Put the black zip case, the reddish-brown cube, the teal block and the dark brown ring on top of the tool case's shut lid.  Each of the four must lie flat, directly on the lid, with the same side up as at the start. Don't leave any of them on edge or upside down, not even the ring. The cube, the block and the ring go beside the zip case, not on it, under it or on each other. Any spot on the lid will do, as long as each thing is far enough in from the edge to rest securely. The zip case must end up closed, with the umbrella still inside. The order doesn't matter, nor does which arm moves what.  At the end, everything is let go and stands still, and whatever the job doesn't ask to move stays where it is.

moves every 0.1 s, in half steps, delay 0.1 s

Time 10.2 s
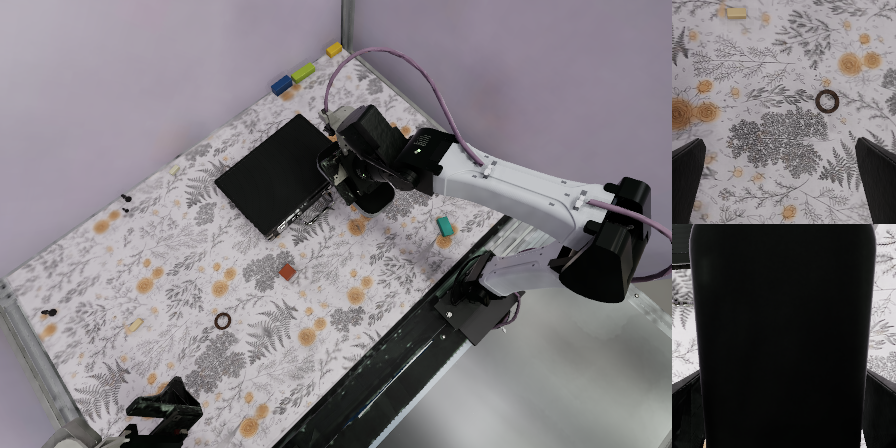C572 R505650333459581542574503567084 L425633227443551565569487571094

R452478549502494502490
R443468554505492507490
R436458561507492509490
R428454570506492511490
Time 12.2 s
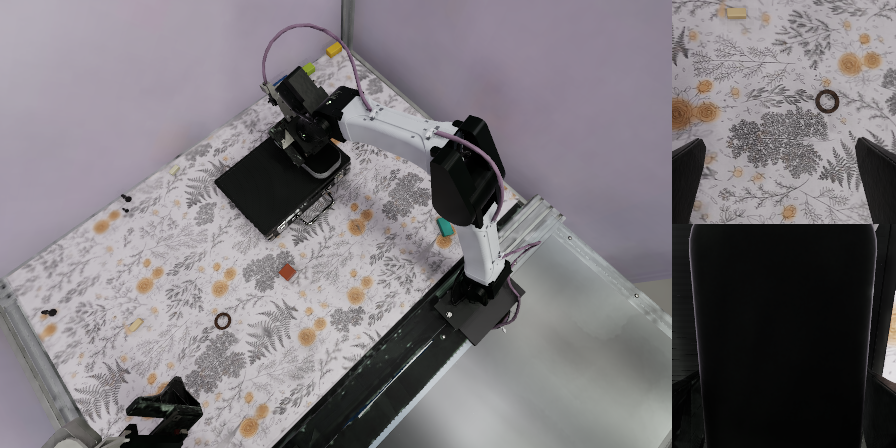C572 R480666359458583537569502572084 L425633227443551565569487571094

R488498514507498509490
R488502512505498507490
R493502509505498507490
R493500507503498505490
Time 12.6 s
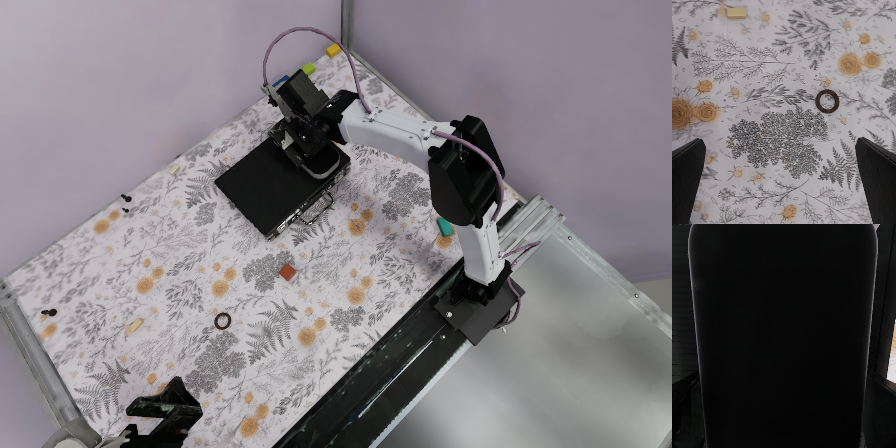C572 R479668360457582538569503573084 L425633227443551565569487571094

R495498507
R497498504
R497498504
R497498504
R497498504
R497498504
R497498504
R497498504
R497498504
R497498504
R497492504
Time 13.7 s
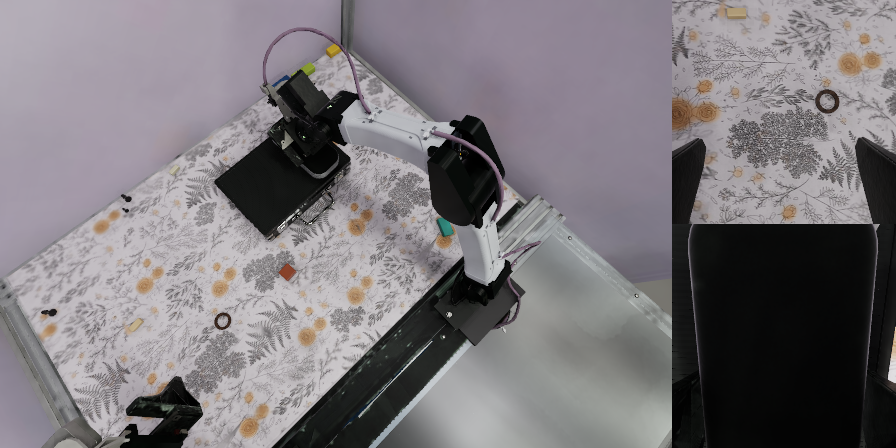C572 R478668361456581539568503573084 L425633227443551565569487571094

R499484504
R500484502500500502514 L504520515498506502493
R500484502500502502511 L508540528495512503493
R505474497502502502511 L511562544493520505488
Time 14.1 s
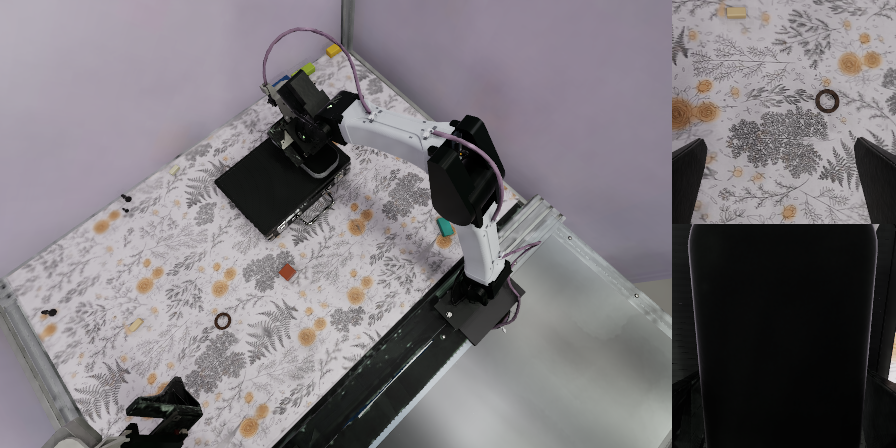C572 R478668361455581538568503573088 L426634227444552565570487571090

R509462491 L512570554493524509493
R514454486 L507558556498524512495
R521426479 L505548557502524514492
R529394472 L503540559504524515493
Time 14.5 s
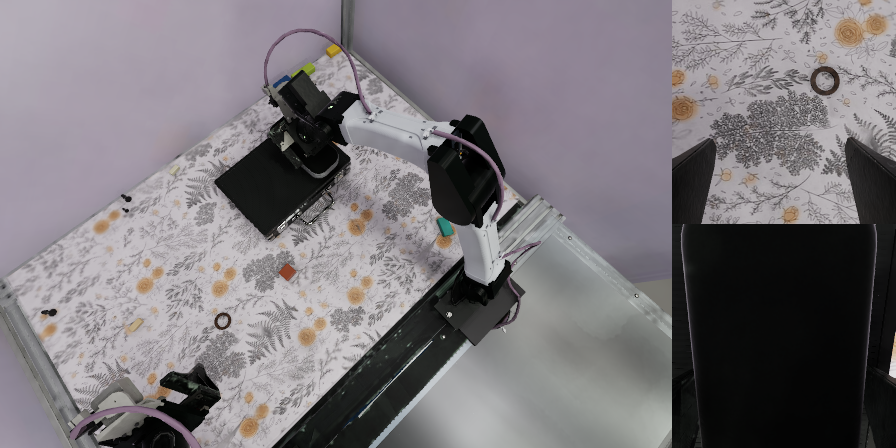C572 R479668360456581538568503573093 L429649233451558566577492564080

R534370467 L505538561504524515495
R538362461502502502495 L507534560506524513493
R543366460500502500495 L507532558506524513493
R543370460 L507528556508524511495
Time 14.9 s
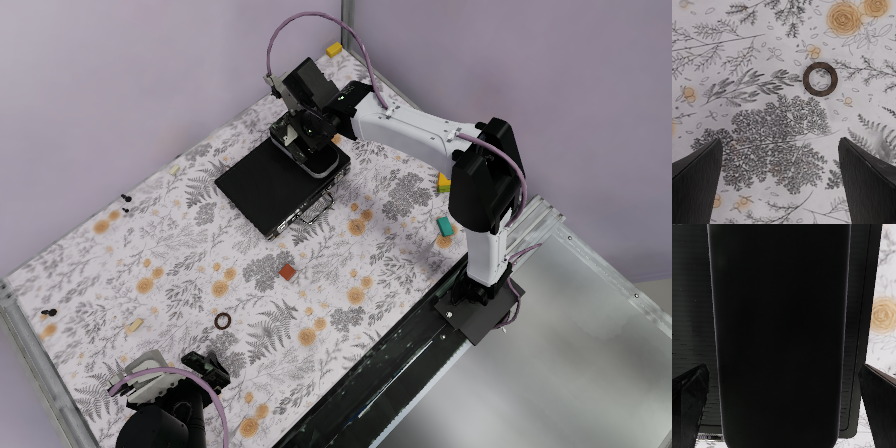C572 R482657357455580539568503573091 L430659239456560567583497556070

R534396467 L505512545508518511500
R553414460500504500493 L506510541509518509500
R572428455500508500493 L508510542509518509500
R589436447498510500495 L508522542507520509500
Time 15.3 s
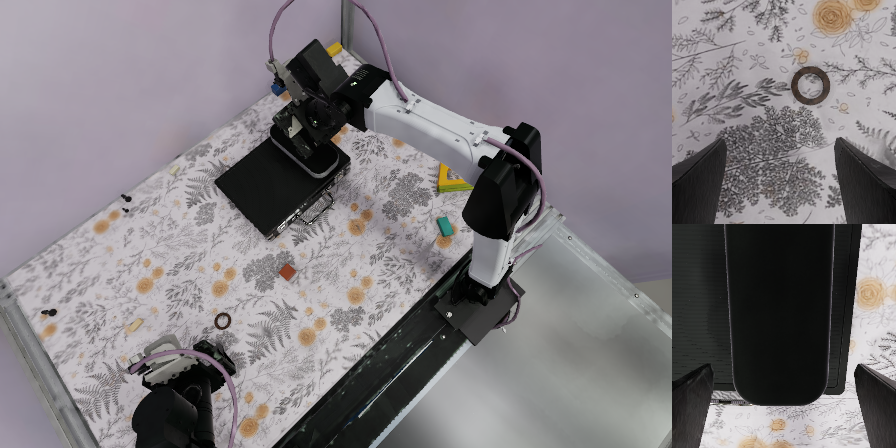C572 R486646354455580539568503573085 L431664244460559570586499550067

R602448445498512498493 L510530538503520509500
R601460447498512498493 L511524536505520509500
R601476447496512497495 L508516538507518509500
R599482447496512497493 L509512536509516507500
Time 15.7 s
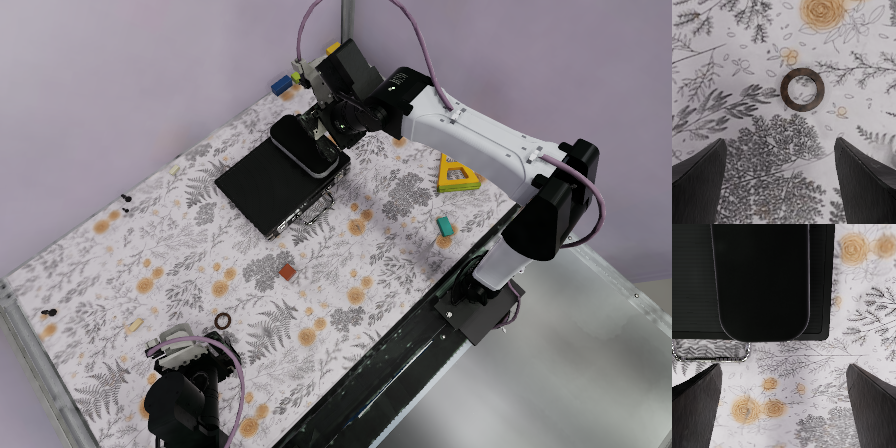C572 R499641347456580540570503571077 L432671247464560571590501544067

R599482449496514497493 L507514531507512505500
R586480455496512497495 L508510528507510505500
R586480455496512497500 L506508523507508505500
R590484453496512497500 L505506519509508505500
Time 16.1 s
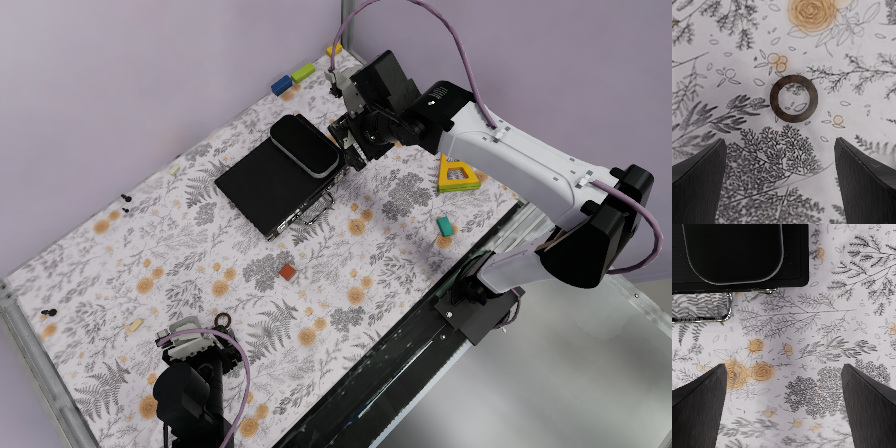C572 R512640342458581542574503568071 L432675250466560572591502541067

R576492455495510495500 L504502513507506505500
R576490453495510495500 L502498510508506503500
R570488456494508497500 L502490510508506503500
R561496461495506495500 L502490510508506503500
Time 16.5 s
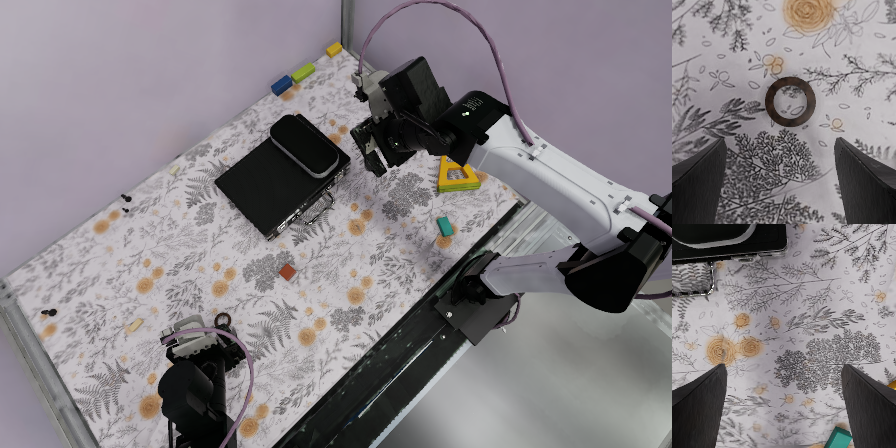C572 R522639338460580544577503564071 L433677251466559573592502540067

R561496461495506495500 L503494509506504503500
R551494461495504495500 L503496507504504503500
R548498463493502495500 L503496505
R546498465493502495500 L503496505
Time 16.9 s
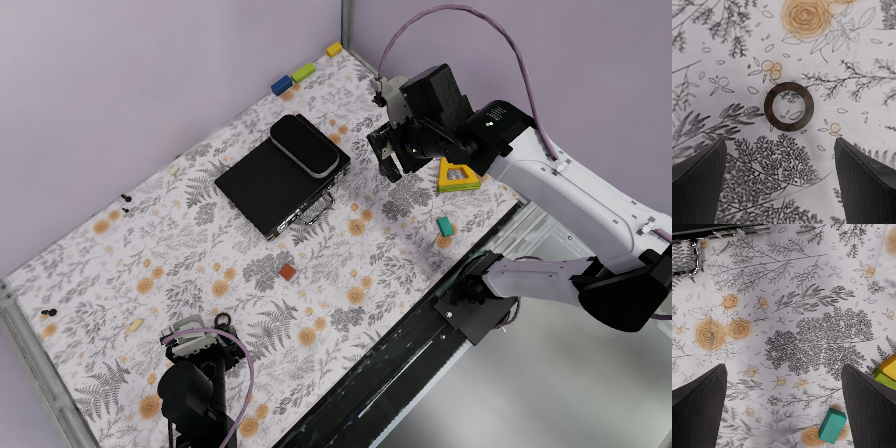C572 R529639335462581545579503561071 L432676252467558574592502540067

R541498468495502495500 L503496505
R536500467493502495500 L503496505
R533498469495502495500 L503496505
R526498474494500497500 L503494505
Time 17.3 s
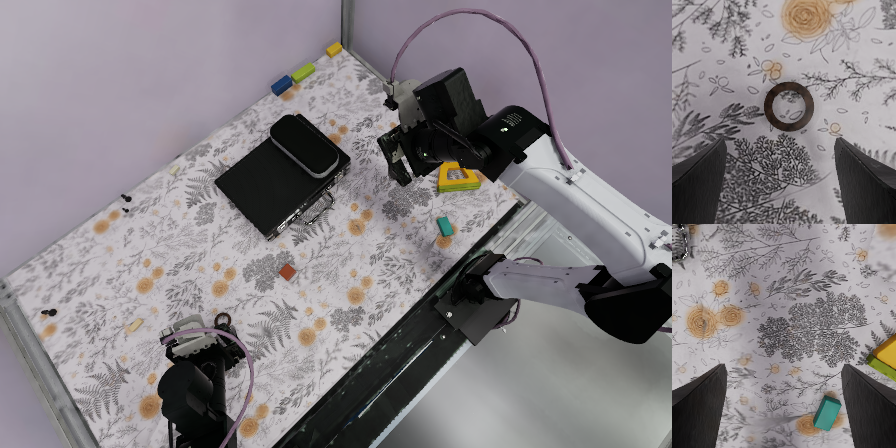C572 R533639333463581545580503560071 L432676252467558574592502540067

R527498472494500497500 L503496505
R529498472492500497500 L503496505
R527498472493502495500 L503496505
R522498473495502495500 L503496505
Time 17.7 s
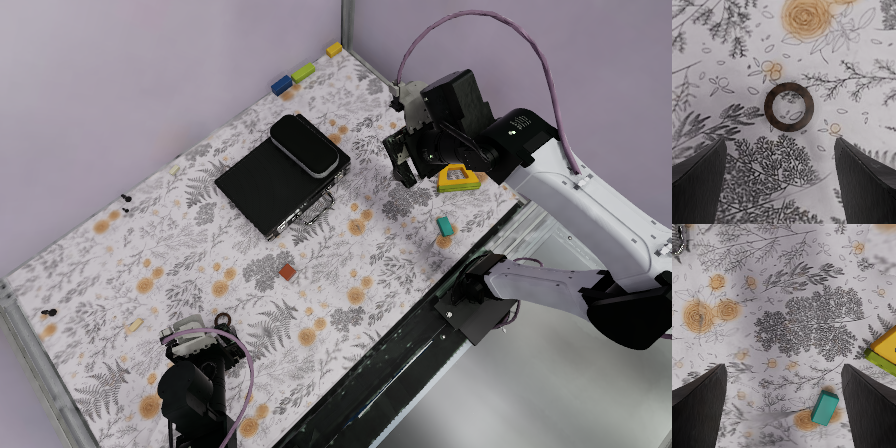C572 R536638332463581545580503560071 L432676252466558574592502540067

R518500474495500495500 L503496505
R516500478494500497500 L504496503
R513498480494500497500 L504498503
R513498480494500497500 L504498503
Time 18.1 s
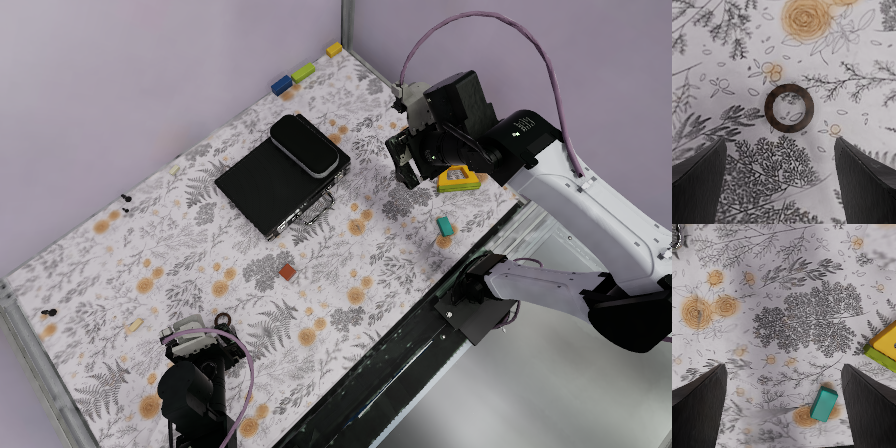C572 R537639331463581545580503560071 L432676252467558575592503539067

R513498480494500497500 L504498503
R513498480495500495500 L504496503
R513498480495500495500 L504496503
R513498480494500497500 L504496503
R513498480494500497500 L504498503
R513498480494500497500 L504496503
R513498480494502497500 L504496503
R513498480494502497500 L502496502
R511498483 L502498502
R508498485 L502498502
R508498487 L502496502
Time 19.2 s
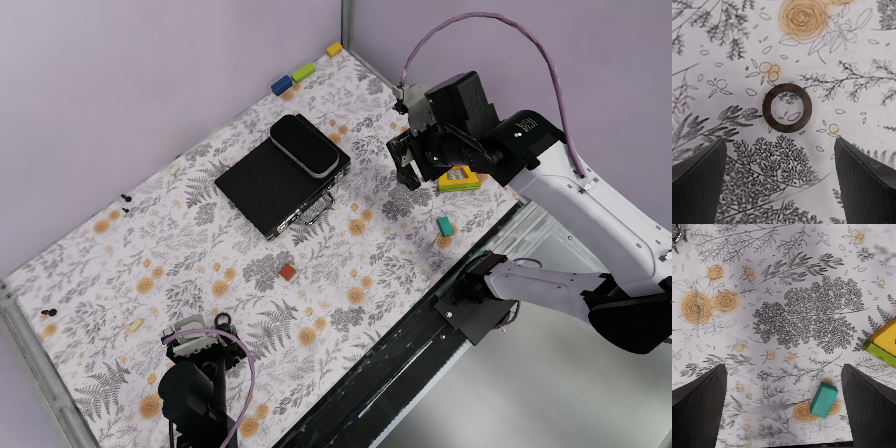C572 R537639330463582544580503560071 L433676252467558575592503539067

R508498487
R508498487
R508496487
R508498487
R506496489
R505496491
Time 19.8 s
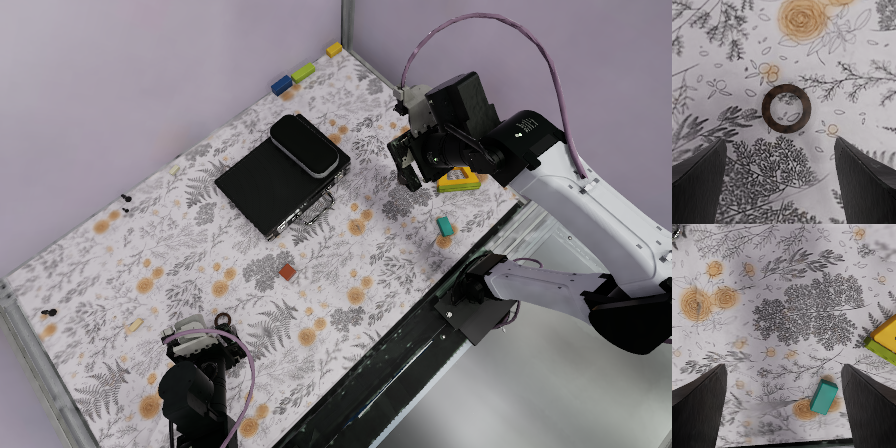C572 R538639330464582544580503560071 L433676252467557575592503539067

R505496493
R503496492
R503496492
R503496492 L496504514
R503496492 L494512525
R503496492 L491518533
R503496494 L488520537
